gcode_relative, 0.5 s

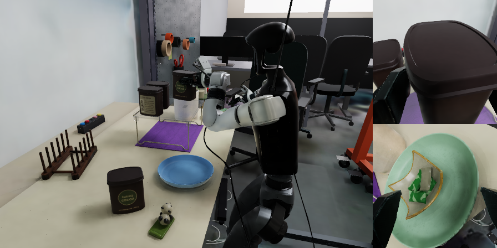R 190 -470 62, 83 -11 -55, -45 -71 -53, 85. L 338 -121 274, 91 -37 -16, -38 -92 -3, 68. Camera -10 859 506, 31 -87 -38, -94 -34 0

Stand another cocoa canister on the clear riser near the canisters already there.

T1 G91 G1 X0.0 Y0.0 Z0.0 A0.0 B0.0 C0.0 S85.2
T2 G91 G1 X6.8 Y-16.2 Z-29.7 A0.1 B1.0 C4.9 S26.8
